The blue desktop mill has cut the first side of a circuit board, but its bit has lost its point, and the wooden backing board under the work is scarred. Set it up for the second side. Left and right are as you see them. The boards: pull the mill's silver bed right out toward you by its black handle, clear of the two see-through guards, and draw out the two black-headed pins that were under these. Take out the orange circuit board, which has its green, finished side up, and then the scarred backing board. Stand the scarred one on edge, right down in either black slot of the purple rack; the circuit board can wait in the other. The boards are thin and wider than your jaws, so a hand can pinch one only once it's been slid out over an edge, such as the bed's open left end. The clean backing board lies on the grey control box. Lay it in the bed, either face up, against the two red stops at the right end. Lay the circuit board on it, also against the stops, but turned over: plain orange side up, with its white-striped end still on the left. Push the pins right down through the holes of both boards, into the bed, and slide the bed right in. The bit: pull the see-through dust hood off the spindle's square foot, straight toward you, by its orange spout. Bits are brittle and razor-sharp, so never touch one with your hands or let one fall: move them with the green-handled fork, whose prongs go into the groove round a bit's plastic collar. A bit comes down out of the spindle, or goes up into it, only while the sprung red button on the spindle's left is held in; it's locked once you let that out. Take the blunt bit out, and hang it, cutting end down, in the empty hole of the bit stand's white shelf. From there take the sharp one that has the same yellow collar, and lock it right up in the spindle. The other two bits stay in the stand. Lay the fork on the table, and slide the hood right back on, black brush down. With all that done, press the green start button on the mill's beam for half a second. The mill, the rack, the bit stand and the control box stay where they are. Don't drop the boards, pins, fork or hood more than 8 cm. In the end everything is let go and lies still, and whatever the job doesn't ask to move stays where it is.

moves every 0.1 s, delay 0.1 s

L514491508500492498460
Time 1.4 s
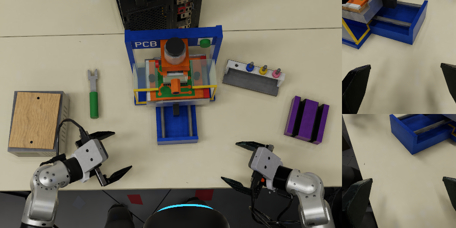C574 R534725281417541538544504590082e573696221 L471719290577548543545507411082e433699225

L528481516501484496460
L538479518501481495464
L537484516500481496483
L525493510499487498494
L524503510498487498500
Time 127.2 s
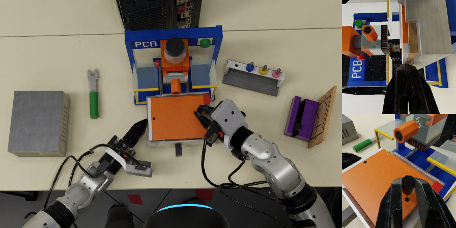C574 R514709307431535563568501574014e570697245 L485714305561501579497600501000e432697237

R501512498
R501511499
R501514498497500498490
R501517497497500498490
R502518497496500498490
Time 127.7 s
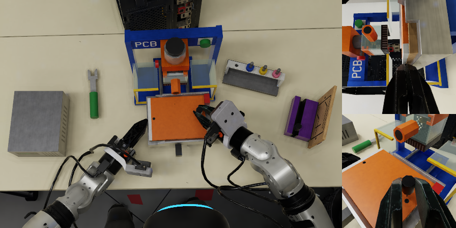C574 R514710307430532564567500574014e569697245 L485714305561501579497600501000e432697237

R500500500500500500490
R500500500500500500490
hold
hold
R501502499
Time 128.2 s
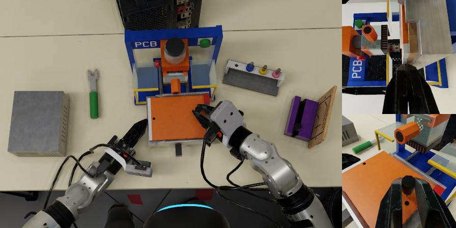C574 R513710308429531564567499574014e569698245 L485714305561501579497600501000e432697237

R501502499
R501502500
R503501498497501498490
R505500496495502497490
R505500495495501496490
R502500496497500498490
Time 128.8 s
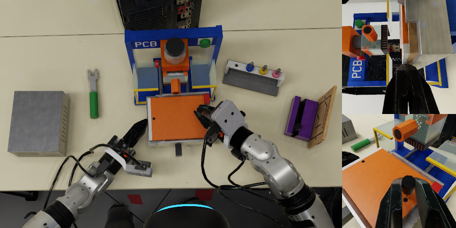C574 R514710307431534564568500574014e570697245 L485714305561501579497600501000e432697237

hold
hold
hold
hold
hold
R501503500
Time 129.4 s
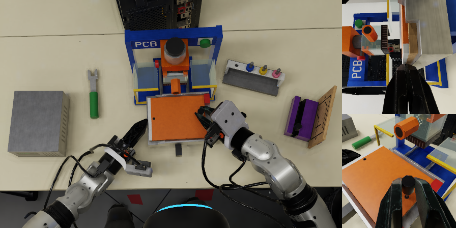C574 R515710306431536563568500574014e570697245 L485714305561501579497600501000e432697237

R500505501
R500505501
R500509500
R500510499
R500510499
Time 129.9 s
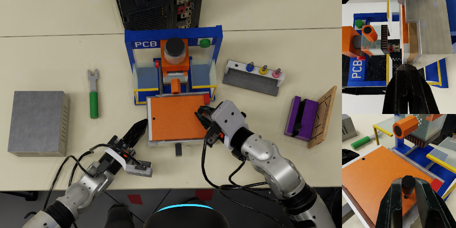C574 R515710307431536563568500574014e570697245 L485714305561501579497600501000e432697237

R500510499
R500511500
R500510500
R500510500499501500490
R500510499
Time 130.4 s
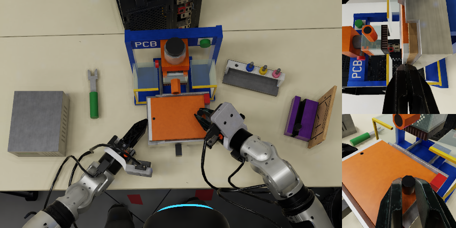C574 R515713307431536563567500574014e570698244 L485714305561501579497600501000e432697237

R500500500500500500490
R500500500
hold
hold
hold
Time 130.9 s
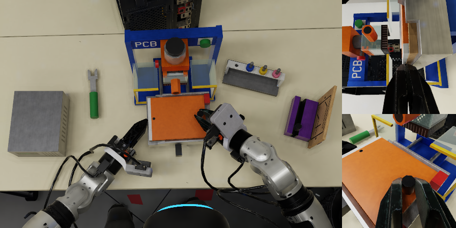C574 R515714306431536563567500574014e569698244 L485714305561501579497600501000e432697237

R500503501
R500506500
R500507500
R500505500
R500503500
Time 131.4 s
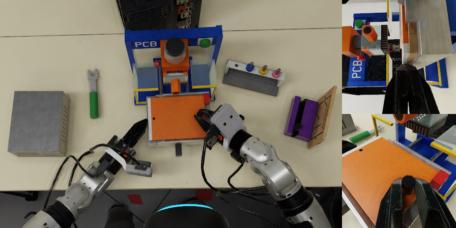C574 R515715306431535563567500574014e569698243 L485714305561501579497600501000e432697237

R500503500
R500503500
R500503500
R500503500
R500503500
R500503500
R500503500
R500503500
R500503500499501500518 L492494500497500498532
R500503500499501500518 L483487500494499496532
R500503499499500500514 L481488500487498492523
R499502498 L484489501484496488505
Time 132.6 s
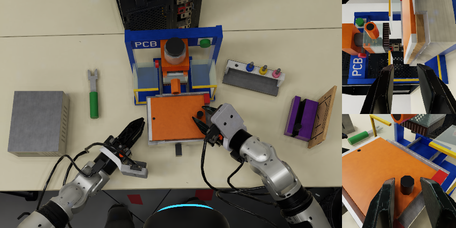C574 R515715307431535564568500573030e570698243 L483713305562504578499600496029e430694237

R507492491 L488492502482495486500
R515482484 L488494502481495487500
R524482478499505502500 L488495503482496488500
R528487477500510505500 L489495503483496488500
R524492482501510506500 L491496502487496491500
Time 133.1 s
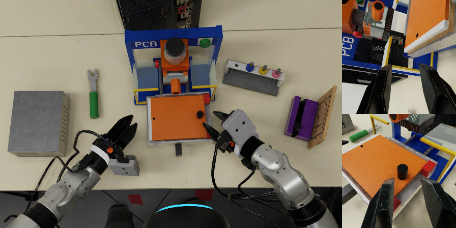C574 R522712302434536566571501570030e573696237 L478710305560514579517594470031e427689235

R525491484502512506500 L491496502487496491500
R529494483501514507500 L490497502486496490500
R524496485501512506500 L490497503488497492500
R526496490501514504500 L490497502486496491500
R529500490499517502500 L489497502483496490500
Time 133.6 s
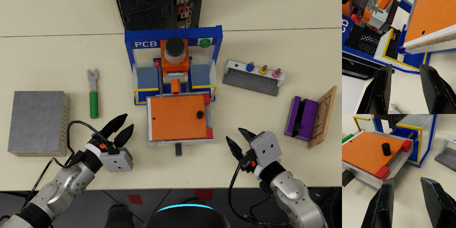C574 R534712294446532578584508554030e574695220 L476710305560521577531582453031e426686234

R533505492497520500500 L488496501481495488500
R531506496497521498500 L487496501480494487500
R530509499497521497500 L488495501480494487500
R529513499495521496500 L488495502480494487500
R529515500494521495500 L488496501480495487500
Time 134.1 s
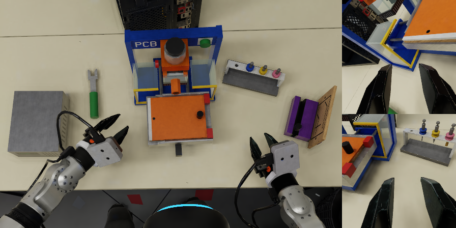C574 R547713294474534590597508525030e571695212 L472709304561531572547559434031e424681233

R528515501493520494500 L487496501480495488500
R527516502493520494500e500504508 L486497502480495488500
R526518502492519495500e500505511 L485497502480494488500
R517516500494512497500 L489497503487495492500
R515514499494511497500 L492497504494496497500
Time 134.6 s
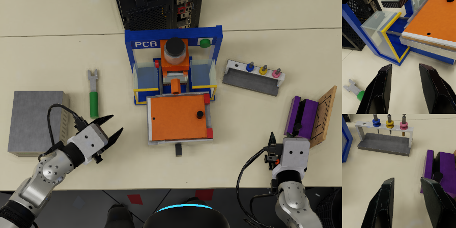C574 R559718297506540591600500493030e570698215 L469708303565539565559527424031e423676233

R515514499494512496500 L494499504498498500500
R515513500495512497500 L494499504
R509512497495508498500 L493499504
R508510497496506498500 L494499503
R507509498496505498500 L494499503
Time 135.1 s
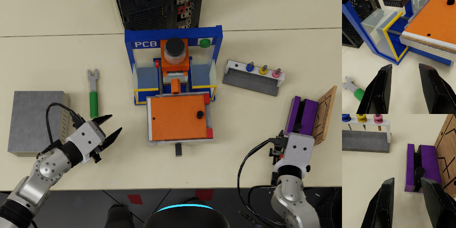C574 R565721298523544587597495477030e568701219 L468708303566540564560523423031e423676234

R507509499496506499500 L494499503
R507509498496506499500 L494499504
R506509498497505499500 L494498504
R506508498497505498500 L494498504
R504507499497504498500 L495499503
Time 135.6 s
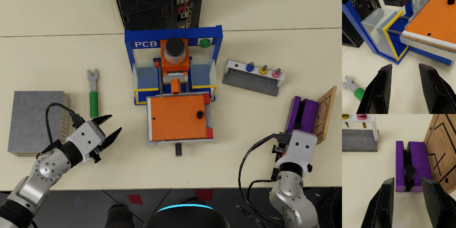C574 R569723299531546583595493468030e567702221 L468708303566540564560523423031e423676234

R502505499498502498500 L495499504
R500505498 L495498504
R499504498 L495499503
R498503498 L494499503
R498503498 L494499503
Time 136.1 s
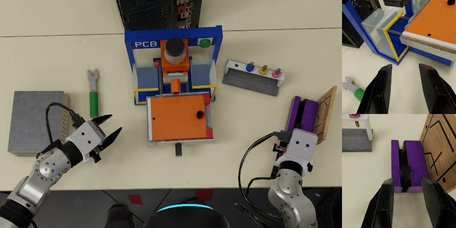C574 R570724299535546582593491465030e567703222 L468708303566540564560523423031e423676234

R498503498 L495499503
R498503498 L495499503
R498503498 L495499503
R498503498 L495499503
R498503498 L495499503
R499502498 L495499503
R499502498 L496500502
R499502498 L497500501
R499502498 L498500501
R499502498
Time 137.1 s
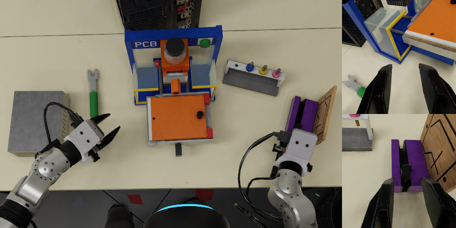C574 R570724299535546582593491465030e567703222 L467708304565540565561524424031e423675234

R499501499
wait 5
R502504506499500500500
R505508512500501501500
R509511517
R510511518500503501500
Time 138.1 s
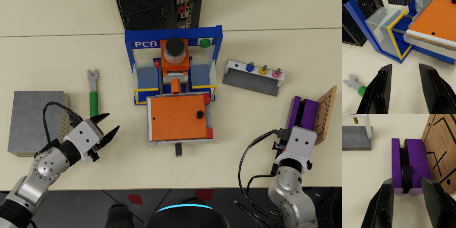C574 R571726301535547581593491465030e567703223 L467708304564541565561524424031e423675234

R506507512
R503503505
R501501501501500501469
R500499502501500501469
R501499501501501500483
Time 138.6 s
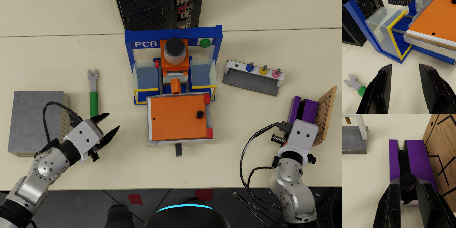C574 R572728304536548580593491464015e566704227 L467708304564541565561524424031e423675234

R501500501501501500486
R500500501501500501486
R500500501501500501486
hold
hold
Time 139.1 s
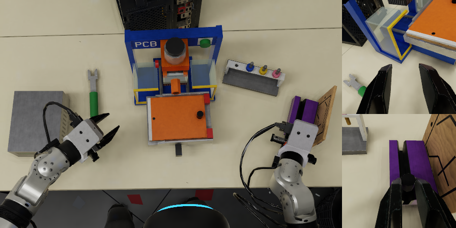C574 R572728304536547581593492464014e566704227 L467708304564541565561524424031e423675234

R500487501
R499475502
R492466501501496501490
R485466500501492502490
R475474498501486503490
